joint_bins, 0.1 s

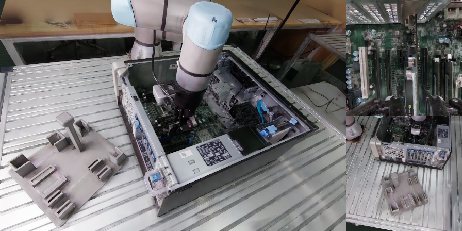R joints 65 -84 123 -128 -90 -114, 457 -61 82, -3 2 -100, -100 1 3, 27. Camera 721 -273 495, -55 38 -74, 42 90 15

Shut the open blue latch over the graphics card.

128 128 128 128 128 128 77
